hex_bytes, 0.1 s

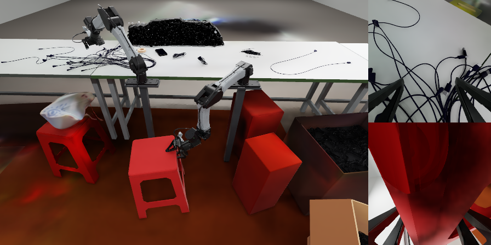R -84 899 754, -87 45 -19, 44 89 10, 79. L -707 513 1500, -51 70 50, 70 0 72, 98. Camera 598, 0 65 76, 100 1 0

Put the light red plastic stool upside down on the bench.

8046C378F7738088169E7800800800800800800000
